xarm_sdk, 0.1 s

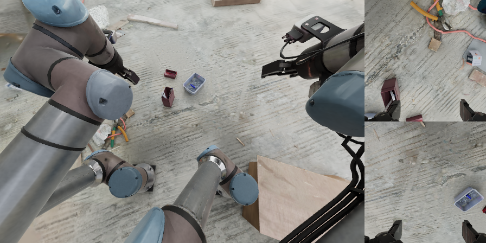R 378 -298 429, 49 -1 -87, -2 100 -2, 87. L 418 263 350, 30 11 -95, 38 90 22, 88. Camera 79 -3 754, 34 4 -94, 5 -100 -2
right.set_servo_cartesian([378.0, -298.3, 429.1, -178.9, 29.6, -178.5])
right.set_gripper_position(847)
left.set_servo_cartesian([417.5, 263.0, 349.9, 166.8, 13.3, 153.9])
left.set_gripper_position(850)

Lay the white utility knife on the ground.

left.set_servo_cartesian([456.4, 202.6, 274.1, 162.7, -3.7, 130.9])
